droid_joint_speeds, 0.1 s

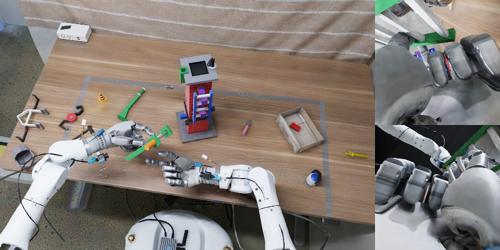R joints -48 -21 -16 -92 81 -73 20, 388 82 209, -14 72 68, 18 -66 73, 49, tips -54 -133 235, -51 -193 236, -20 -143 134, 1 -143 131, 21 -149 124. L joints 64 41 2 -108 -34 14 -43, 443 100 216, -36 -93 -6, 80 -28 -54, 6, tips -59 157 215, -60 171 215, -32 149 122, -11 151 120, 9 156 112. Camera 32 -62 1116, 47 6 -88, 12 -99 0

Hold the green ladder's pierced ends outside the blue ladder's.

[0.00, 0.00, 0.00, 0.00, 0.00, 0.00, 0.00, 0.45, 0.000, 0.000, 0.000, 0.000, 0.000, 0.000, 0.000, 0.000, 0.000, 0.000, 0.000, 0.000, 0.000, 0.000, 0.000, 0.00, 0.00, 0.00, 0.00, 0.01, 0.00, 0.02, 1.00, 0.000, 0.000, 0.000, 0.000, 0.000, 0.000, 0.000, 0.000, 0.000, 0.000, 0.000, 0.000, 0.000, 0.000, 0.000]
